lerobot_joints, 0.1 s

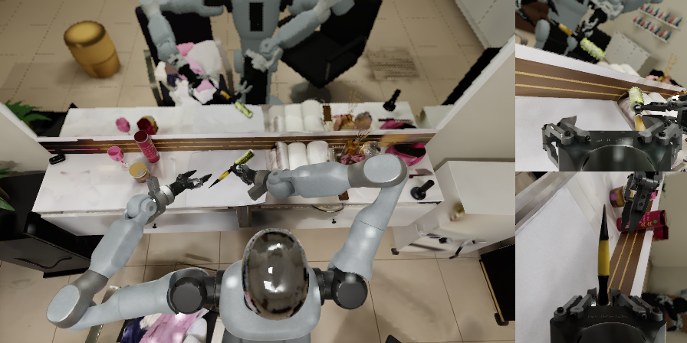R joints -126 -69 83 116 41 -25 5, 498 123 152, 55 62 -56, 44 35 83, 20. L joints 130 -13 -82 -117 -102 24 15, 482 244 164, 67 -65 -35, -46 -74 49, 101. Camera -102 38 1234, 48 -2 -88, -3 -100 0
{"right_j1.pos": -126.3, "right_j2.pos": -69.2, "right_j3.pos": 82.9, "right_j4.pos": 115.6, "right_j5.pos": 40.7, "right_j6.pos": -24.9, "right_j7.pos": 4.6, "right_grip.pos": 19, "left_j1.pos": 129.8, "left_j2.pos": -12.9, "left_j3.pos": -81.9, "left_j4.pos": -117.1, "left_j5.pos": -102.3, "left_j6.pos": 23.9, "left_j7.pos": 15.1, "left_grip.pos": 99}

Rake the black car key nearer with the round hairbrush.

{"right_j1.pos": -126.3, "right_j2.pos": -69.2, "right_j3.pos": 82.9, "right_j4.pos": 115.6, "right_j5.pos": 40.7, "right_j6.pos": -24.9, "right_j7.pos": 4.6, "right_grip.pos": 0, "left_j1.pos": 130.4, "left_j2.pos": -12.8, "left_j3.pos": -81.5, "left_j4.pos": -119.1, "left_j5.pos": -102.9, "left_j6.pos": 24.3, "left_j7.pos": 21.4, "left_grip.pos": 100}
